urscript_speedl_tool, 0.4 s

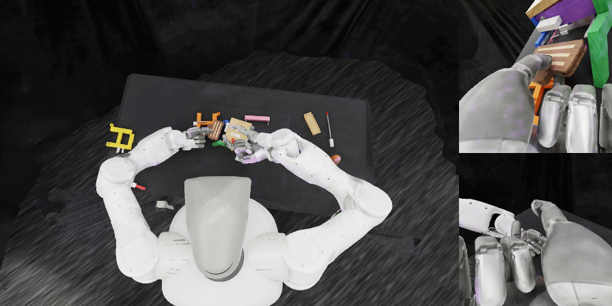R -12 984 385, -80 -21 56, 58 -54 62, 32, tips -46 -75 199, -44 -115 199, -24 -78 98, -3 -82 92, 18 -87 80. L -91 1231 486, 98 5 21, -4 100 -6, 9, tips -40 84 192, -41 101 193, -25 75 101, -5 78 96, 15 80 86. Camera 1288, -1 96 30, 100 1 0

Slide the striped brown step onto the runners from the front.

speedl(in_tool([0.000, 0.000, 0.000, 0.00, 0.00, 0.00]), a=5) # right
rq_move(163) # right
set_thumb([0.000, 0.000, 0.000]) # right
set_index([0.000, 0.000, 0.000]) # right
set_middle([0.000, 0.000, 0.000]) # right
set_ring([0.000, 0.000, 0.000]) # right
set_little([0.000, 0.000, 0.000]) # right
speedl(in_tool([0.009, -0.002, 0.014, 0.00, 0.00, 0.00]), a=5) # left
rq_move(255) # left
set_thumb([0.000, 0.000, 0.000]) # left
set_index([0.000, 0.000, 0.000]) # left
set_middle([0.000, 0.000, 0.000]) # left
set_ring([0.000, 0.000, 0.000]) # left
set_little([0.000, 0.000, 0.000]) # left
